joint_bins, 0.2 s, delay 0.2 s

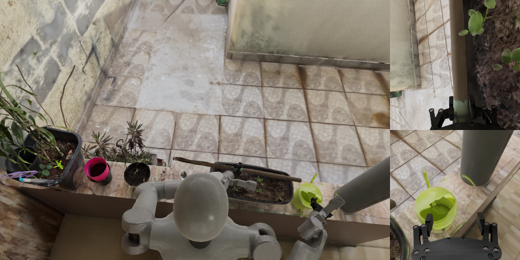R joints -45 18 55 -131 66 48 -31, 237 -598 277, 58 -58 -58, -71 -70 0, 71. L joints -44 3 78 -93 25 53 -29, 417 -208 214, 58 -53 -62, -70 8 -71, 23. Camera -141 23 1454, 54 3 -84, 9 -100 2

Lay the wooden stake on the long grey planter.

128 128 128 128 128 128 128 255 132 128 129 133 129 123 133 0
